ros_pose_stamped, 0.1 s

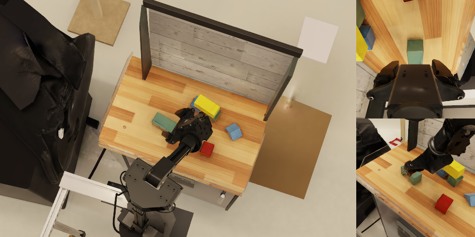R 263 12 65, 12 48 -87, -97 23 0, 51. Camera -69 -110 1442, 25 8 -97, 31 -95 0
pose: {position: {x: 0.2627, y: 0.0119, z: 0.0648}, orientation: {x: -0.599, y: 0.759, z: 0.156, w: 0.202}}
gripper: {position: 0.0511}

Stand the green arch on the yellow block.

pose: {position: {x: 0.2656, y: 0.0211, z: 0.0522}, orientation: {x: -0.600, y: 0.758, z: 0.158, w: 0.200}}
gripper: {position: 0.0516}
